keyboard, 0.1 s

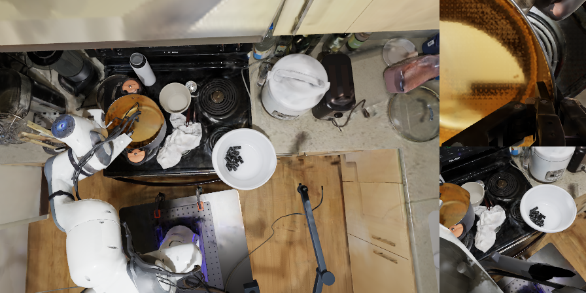R -416 1006 141, 2 100 0, -68 2 -74, 6. Camera 1250, 0 99 12, 100 0 0

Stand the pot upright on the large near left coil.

> a9 f6 s4 q1 x6
